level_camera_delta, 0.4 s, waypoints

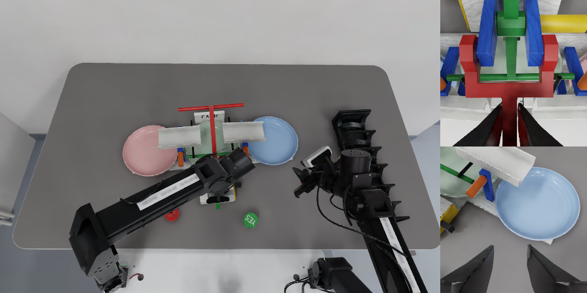R 238 705 270, -41 71 58, 82 0 58, 30. L -5 735 297, -6 82 57, -99 0 -10, 12. Camera 896, 1 90 43, 100 -1 0

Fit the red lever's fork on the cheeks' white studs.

R500500500500500500501 L498521511471500497495
